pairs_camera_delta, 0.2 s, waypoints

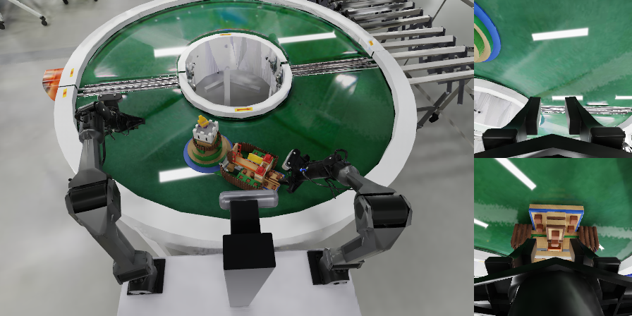R 179 63 975, -55 17 82, -48 74 -47, 47. L -385 -112 934, 4 5 100, -100 7 3, 29. Camera 920, 1 -57 -82

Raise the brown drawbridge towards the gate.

R: position x=-2 y=+9 z=+11 rotation rx=-2.4 ry=+0.3 rz=+0.2 grip=+1 | L: position x=-38 y=+22 z=+3 rotation rx=-1.5 ry=-6.1 rz=-4.7 grip=+1
